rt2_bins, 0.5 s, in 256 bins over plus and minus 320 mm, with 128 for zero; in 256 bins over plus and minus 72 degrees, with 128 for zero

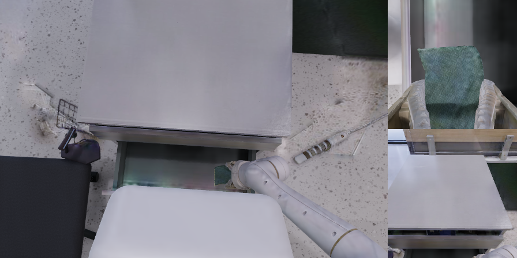R 250 -125 -293, 3 34 -94, 100 -3 2, 63. Camera 154 -5 917, 21 1 -98, 5 -100 0

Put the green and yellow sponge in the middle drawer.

0 128 129 74 128 128 128 223
